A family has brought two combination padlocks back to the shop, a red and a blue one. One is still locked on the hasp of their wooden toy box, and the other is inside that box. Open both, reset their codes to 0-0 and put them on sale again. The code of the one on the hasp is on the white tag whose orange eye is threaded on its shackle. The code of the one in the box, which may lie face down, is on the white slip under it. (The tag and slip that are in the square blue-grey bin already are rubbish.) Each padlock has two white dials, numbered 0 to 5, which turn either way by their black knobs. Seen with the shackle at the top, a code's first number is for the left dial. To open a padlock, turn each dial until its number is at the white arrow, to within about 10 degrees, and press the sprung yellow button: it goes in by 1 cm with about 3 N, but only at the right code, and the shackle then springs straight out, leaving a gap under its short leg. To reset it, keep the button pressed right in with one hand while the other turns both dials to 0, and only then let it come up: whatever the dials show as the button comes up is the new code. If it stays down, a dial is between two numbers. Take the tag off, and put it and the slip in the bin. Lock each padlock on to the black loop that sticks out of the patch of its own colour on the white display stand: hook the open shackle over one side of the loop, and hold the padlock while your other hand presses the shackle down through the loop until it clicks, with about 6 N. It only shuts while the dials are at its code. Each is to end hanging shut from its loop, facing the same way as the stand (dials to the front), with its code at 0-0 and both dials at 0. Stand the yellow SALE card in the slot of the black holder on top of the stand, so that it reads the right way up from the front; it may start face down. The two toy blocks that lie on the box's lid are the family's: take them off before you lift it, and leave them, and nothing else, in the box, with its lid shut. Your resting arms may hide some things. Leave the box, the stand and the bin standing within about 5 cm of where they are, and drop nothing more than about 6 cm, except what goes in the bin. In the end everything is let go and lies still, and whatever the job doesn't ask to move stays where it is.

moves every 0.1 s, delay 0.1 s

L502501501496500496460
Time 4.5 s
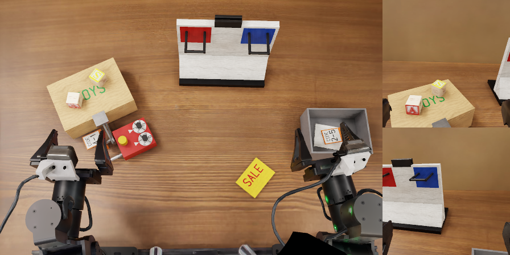C571 R564675312484501599598506516091 L443675308503501600600493497091

L504502502493499492460
L506503503489498487461
L506495503489497483479
L505491504489495481490
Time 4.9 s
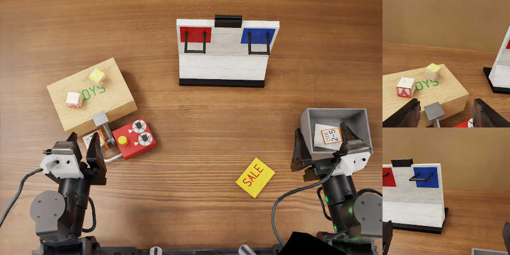C571 R564675312484501599598506516091 L446682308505516599598482498032

L505491504489495480500
L505492505489494480500
L506492505489494480500
L507493506488494480500
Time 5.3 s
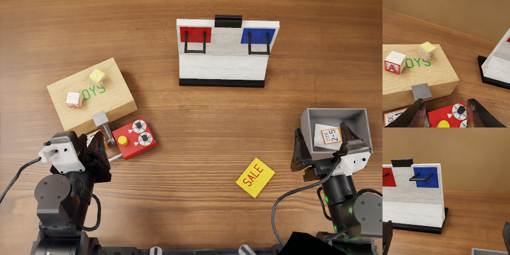C571 R564675312484501599598506516091 L448685309506533594593464507032

L508493506488493481500
R492499498500499499460 L508493507488492481500
R484498497500497497460 L509493508488491482500
R474501496498496495460 L507492508490491484500
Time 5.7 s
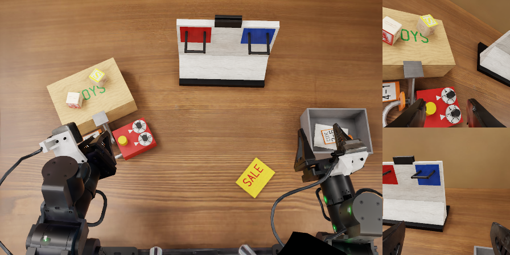C571 R561677311479504598598506520053 L451688310508550586584450521032

R471504497497497493460 L507491508492491486500
R471506498495499493460 L506490508493491488500
R488502501497504494478 L504488507496494492500
R489499502498505494500 L504488507496493492500
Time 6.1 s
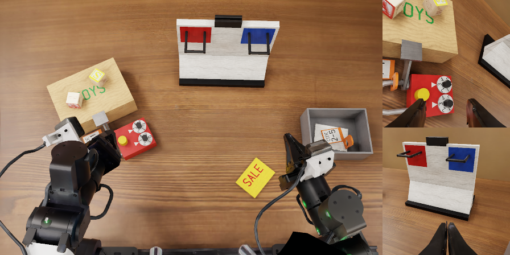C571 R546683309468515594595501533000 L453691311509561579576444534032

R482495501500503494500 L505489508496493492500
R470500499498499493500 L507490509494493492500
R483495502500502495500 L505490508496494494500
R483494503500502495500 L506489508496493494500
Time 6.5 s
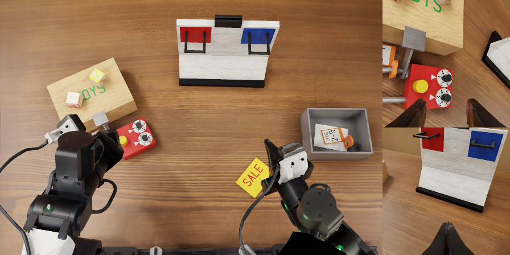C571 R537688308465523591593493537000 L455692311509568573569443544032

R475491503501500494500 L506490509495492493500
R465494501500497492500 L507491510493492492500
R477492503501500495500 L505490509496493494500
R476491503502499495500 L507490509496493494500
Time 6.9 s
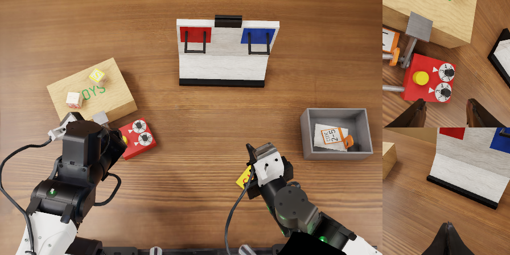C571 R528693307463531588589485543000 L456695312508576565562446556032

R469492502503497494500 L508492509495493493500
R459492501502495493500 L508492511493492492500
R458497501502494491500 L509493510492491492500
R458497501502494491500 L512493510492491492500
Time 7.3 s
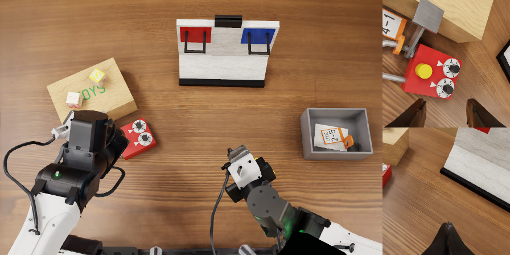C571 R515697305460538583582474551000 L458697312507584554554451569032

R457495501503494492500 L513494510492492492500
R456496500503493492500 L513495510492491492500
R455497500504492491500 L513496510491490492500
R457497501504492492500 L513495511492491493500
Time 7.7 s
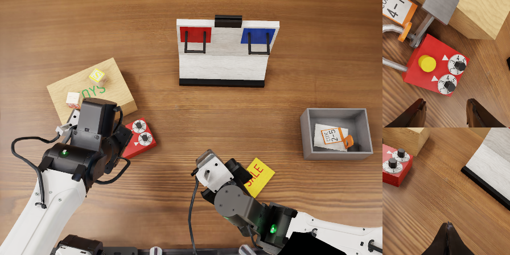C571 R504701304458543580573465558000 L459699313507590544545458579032

R456497500505492492500 L514496511492490494500
R454498499505491491500 L515497511491489495500
R457497499505492492500 L514497510492489495500
R457499499506491491500 L513498511492488496500
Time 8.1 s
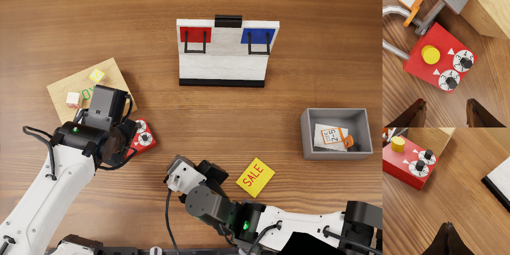C571 R491704302455547576562455565000 L462701314505595532535468588032

R456501498507490489500 L514499510491487497500
R461501499506491490500 L514499511492489498500
R460501500506492491500 L514500511491488498500
R456502500506492491500 L514501511490486499500
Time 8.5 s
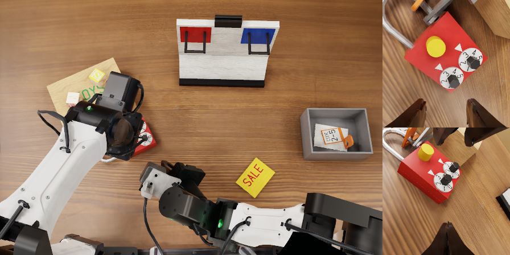C571 R480707302454550573548445568000 L465703315503598519524481595032

R461501500505493493500 L513500511492488499500
R464500502504496497500 L513501510492488500500
R466498505503498500500 L513500509492488500500
R467499505 L514501510492489500500
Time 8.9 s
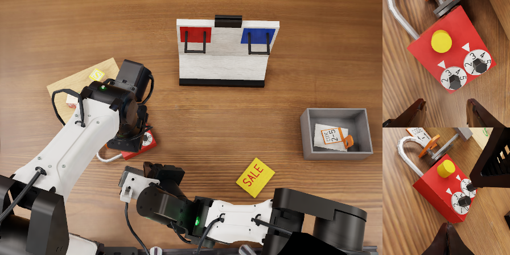C571 R469710302453551572540440569000 L467706316499600506513494599032

R476497504 L511500509496492499500
R482496503 L509503507498495498500
R485495502 L507505504499497499500
R485495502 L507508503
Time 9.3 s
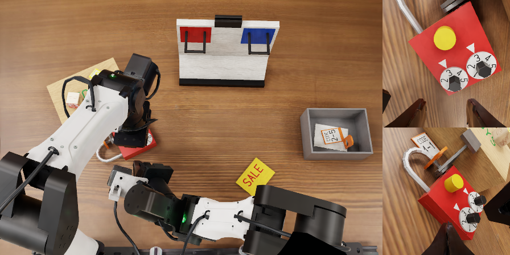C571 R465712303453551571539439569000 L468708316498600500506500600032

R486495502 L506508502499498499500
R486495501 L506509500498499499500
R487495501 L505510498
R489493501 L505506500
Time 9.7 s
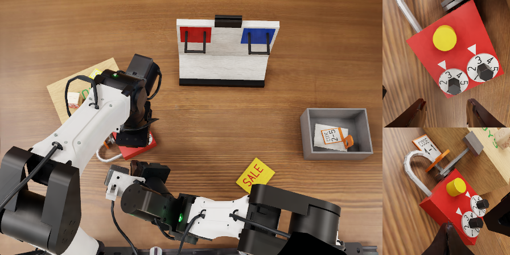C571 R464712303453552571539439569000 L468709317498600499504501600032

R492492501 L505501502500500499500
R492492501 L505499503
R492492501 L505499503
R492492501 L505499503
R492492501 L505499503
R492492501 L506499503
R493493501 L505499503
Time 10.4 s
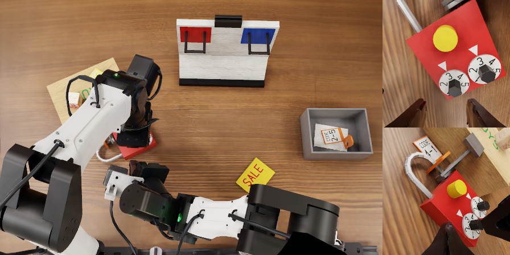C571 R462711303452551572539439569000 L469710317498600499504501600032

R495495500 L504499503
R498498500 L503498504
L502498503
L501499502
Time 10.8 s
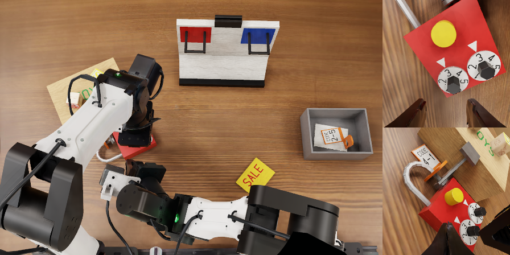C571 R462710303452550572540439568000 L469710317498600499504501600032

hold
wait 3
L500500500501520500500
L500500500501540500500
L500500499501557501500
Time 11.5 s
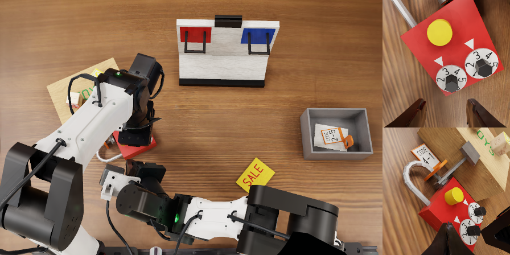C571 R462710303452550572540439568000 L470710318499600500516500599032

L499500499501566501500
L499500499501570501500
L499500499501572501500
L502496504502552501505
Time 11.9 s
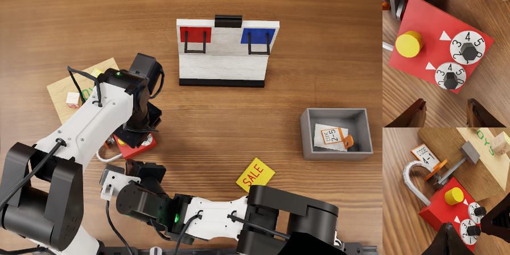C571 R462710303452550572540439568000 L470710318499600500572500570032

L506493510503533500505
L504501507502517500500
L501511499499510501500
L498515494498506501500
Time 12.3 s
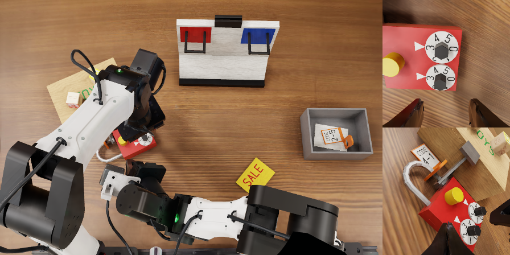C571 R462710303452550572540439568000 L472709321500600504587498550036

L497517492497504501500
L496518490497503501500
L496518490497502501500
L496517489496502502500
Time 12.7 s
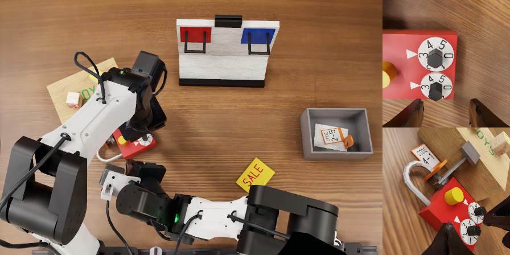C571 R462710303452550572540439568000 L472713321500600504588498548036

L496514490497502502500
L496514491497502501500
L496514491497502501500
L496515491497502501500
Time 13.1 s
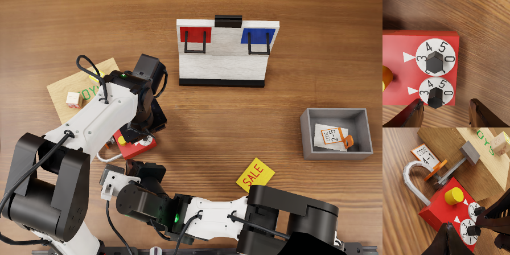C571 R462710303452550572540439568000 L472715321500600504588498548036

L496513490497502501500
L496510490497502501500
L496508490497502501500
L496507491497502501500
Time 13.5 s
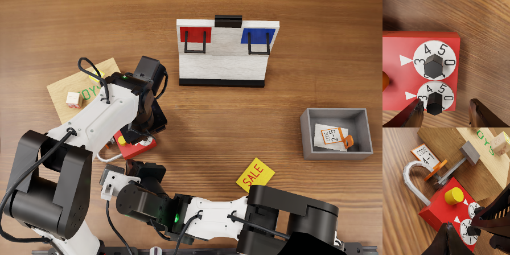C571 R462710303452550572540439568000 L472716321500600504588498548036

L496507491497502501500
L496507491497502501500
L496506492
L497503496
L498501498
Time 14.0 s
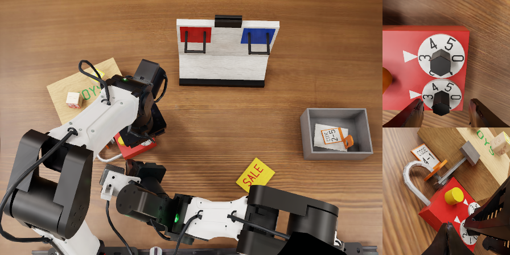C571 R462710303452550572540439568000 L471718319500600501589500546036

L499500500
hold
hold
hold
L500500500500499500472
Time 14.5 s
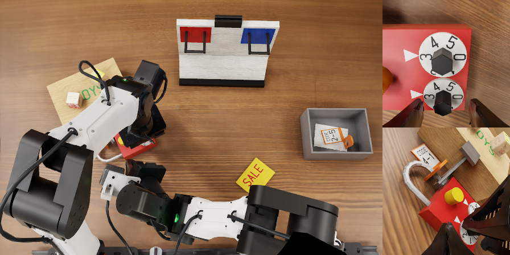C571 R462710303452550572540439568000 L471718319500600501589500546036

L500500500500500500472
L500500500500500500488
hold
hold
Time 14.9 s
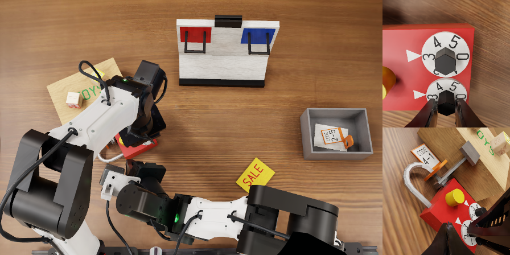C571 R462710303452550572540439568000 L471718318500600501589500546013

hold
L500500500500479500504
L500500500500458500500
L500500501500441499500
L499500501500432499500
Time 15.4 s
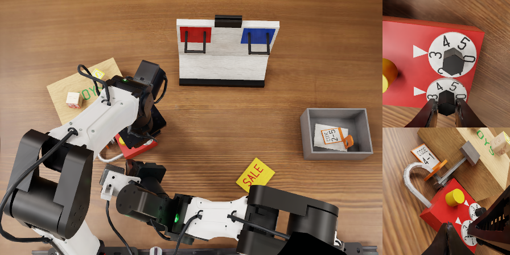C571 R462710303452550572540439568000 L471718319500600501573500569013

L499500500500428499500
L499500500499425499500
L499500499499445499500
L499500499500465500500
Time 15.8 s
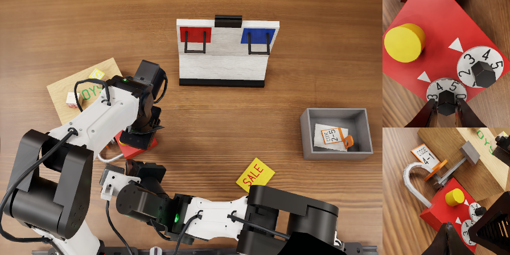C571 R462710303452550572540439568000 L471718319500600501515499599013

L499500499500482500500
L499500499500490500500
L499500499500495500500
L499500499500496500500
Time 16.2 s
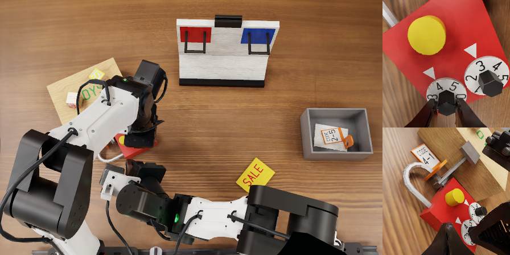C571 R462710303452550572540439568000 L471718319500600501502499600013

L499500499500498500519
L499500498500499501519
L500499499500500500511
L500498501
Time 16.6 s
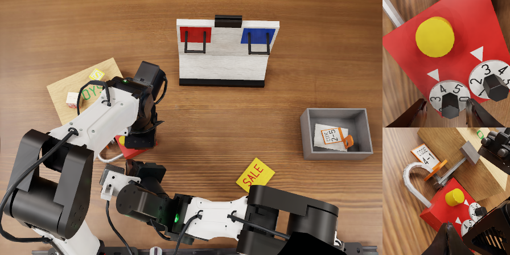C571 R462710303452550572540439568000 L471718318499600500499500600031

L500498501
L500498501
L502485505503501499500
L503473509505501499500
L504463511506500498500
L505456514507500498500
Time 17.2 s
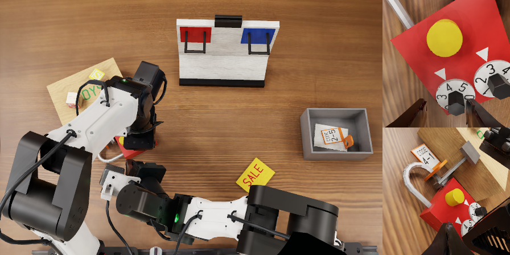C571 R462710303452550572540439568000 L471714318499600499499501600031

L503473508504501499500
L501492503501501500500
L499497508
L498495516502502500500
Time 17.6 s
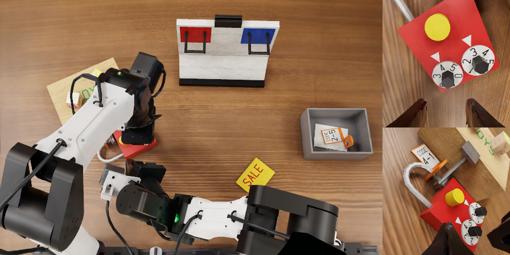C571 R462710303452550572540439568000 L471709318500600501499499600031

L494495525502504500500
L489496530502505500500
L488498526501505501500
L491499520501505501500
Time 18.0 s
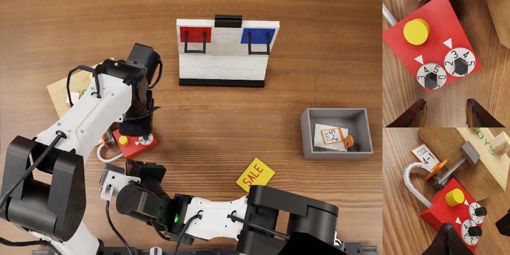C571 R462710303452550572540439568000 L469708325500600502501498600031

L494501510500505501500
L495503504498503501500
L496509503
L496514504
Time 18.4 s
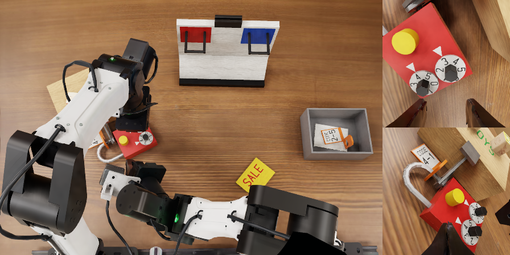C571 R462710303452550572540439568000 L468709326500600501504499600031

L496517503
L496518501
L496518498
L496516499
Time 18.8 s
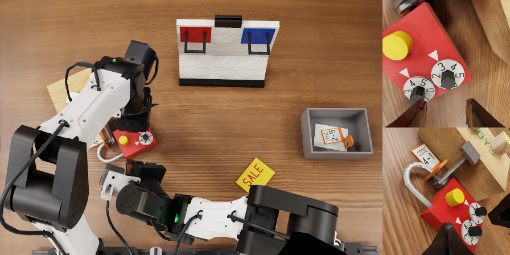C571 R462710303452550572540439568000 L468713327500600502504498600031

L496513499
L496513499
L496514499
L496515499
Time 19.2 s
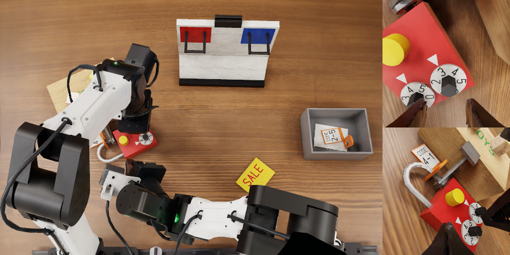C571 R462710303452550572540439568000 L468715327500600502504498600031

L496512499
L496509499
L496507500
L496507500
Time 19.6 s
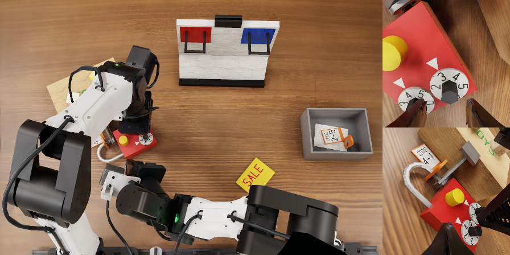C571 R462710303452550572540439568000 L468716327500600501504499600031

L496507500
L497505499
L498503499
hold
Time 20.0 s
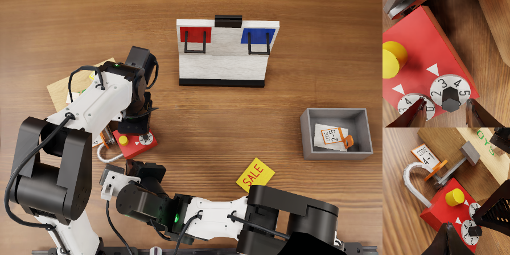C571 R462710303452550572540439568000 L467718326499600500505500600031

hold
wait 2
L500498506501498500500
L500495511502496500500
R498500505502503497500 L499497507502496500500
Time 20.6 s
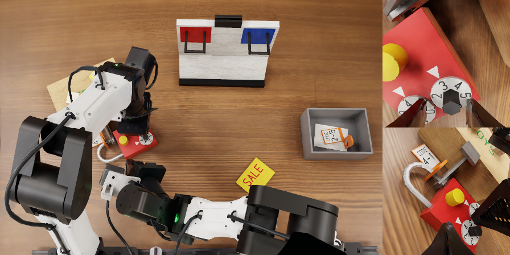C571 R462710303452550572540439568000 L467719326499600499505501600031

R496500510504506495500 L499497504501497500500
R493499517508511493500 L500496504502498500477
R494497522511515492500 L500496504502498500477
R495496524512518491500 L500496503502516500490
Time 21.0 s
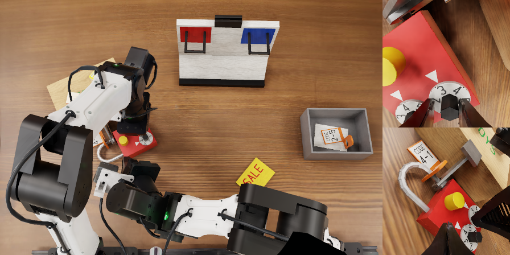C571 R458712306461550577539433564000 L467719327499600499504501600013

R498494524512518492500 L500496502501531501500
R499492520511515495500 L500496502501536501500
R501491517510513497500 L500496502501537501500
R502493514508512497500 L500496503501535501504
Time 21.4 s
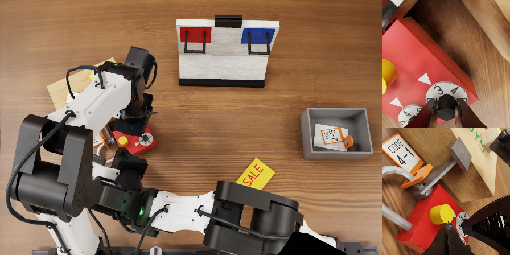C571 R456712312476546586540424552000 L467719327499600500532501595013

R502495513507511497500 L500496503501533501500
R501495512507510498500 L500496503501532501500
R501495510507509498500 L500496503501527500500
R502496510506509498500 L500496503501538500500
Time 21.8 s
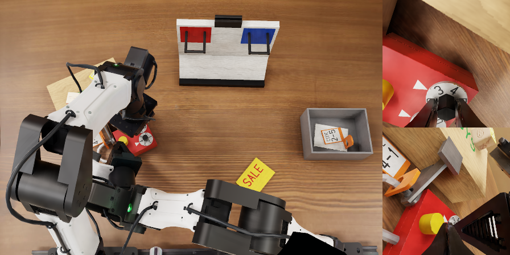C571 R455712316486542589540420544000 L467719327499600500563501578013

R502496510506509498500 L500496503501551501500
R502496508505507499500 L501496503501562501500
R503495506505505500500 L501496503501567501500
R504496504504504500500 L501496503502570501500
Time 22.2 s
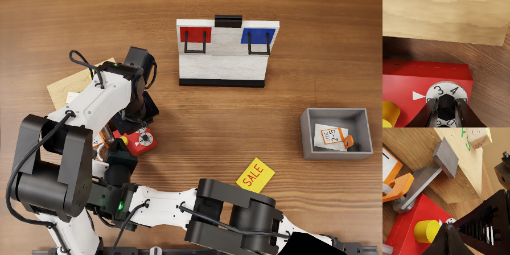C571 R455711317490540591540418541000 L467719326499600500592500539013

R504497504503503500500 L501496503502571501500
R503497503503503501500 L501496503501572501500
R503497503502503501500 L501496503501573501500
R503498503502502501500 L501496503501553501500
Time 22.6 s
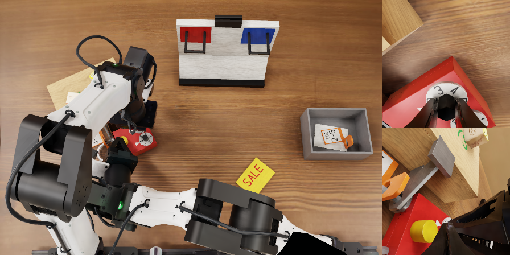C571 R455711317491539592541417539000 L466719326500600501596500471013

R501498502 L502496503501532500500
R501500502 L502496503501516500500
R502501501 L502496503501508500500
L502496503501504500500
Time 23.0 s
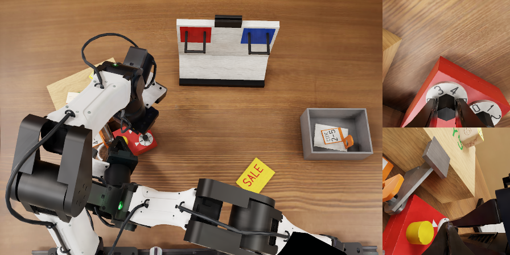C571 R455710318492538592542417537000 L466719326500600501585500447013

L502496503
L502496503
L502496504
L502496504
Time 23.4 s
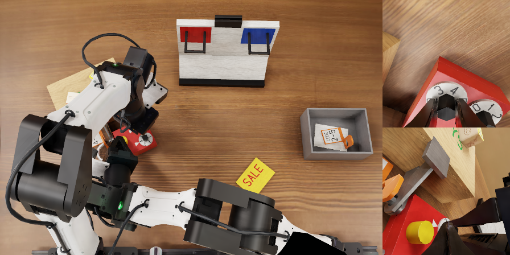C571 R455710318492537592542417537000 L466719326500600501584500445013

L502496504
L502496504
L502497503
L501498502
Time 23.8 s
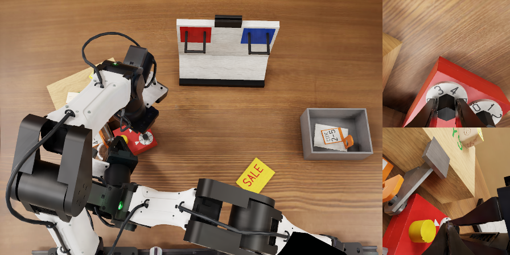C571 R455710318492537592542417537000 L467718327500600502584501445013

hold
hold
R502505501500503499500
R503510502500506499500
R504515502500506499500
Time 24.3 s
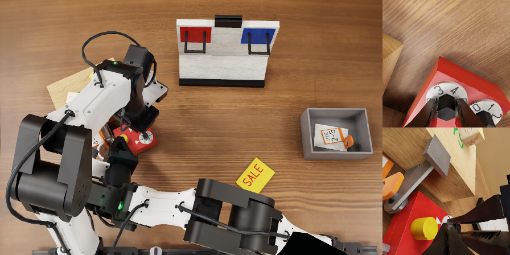C571 R457713317495539592539416538000 L467718327500600502584501445013

R502514502501505502500
R500506502501503503500
R499511501
R498515500
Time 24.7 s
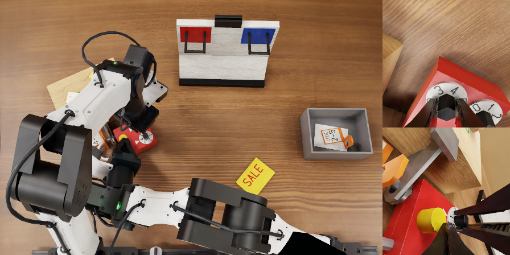C571 R458715318498537593542416534000 L467718327500600502584501445013

R498516499
R498518499497499500500
R498519499497499499500
R498518498497499499500
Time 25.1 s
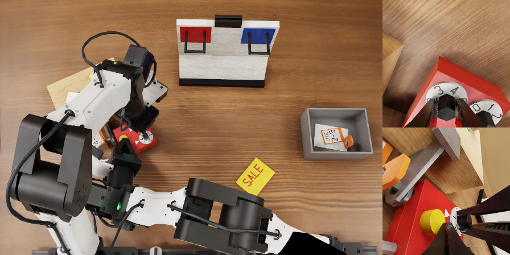C571 R458717318499536593543416533000 L466718327500600502584501445013

R495513499497499501500
R491508500497498503500
R491508500497498502500
R492508499497498501500
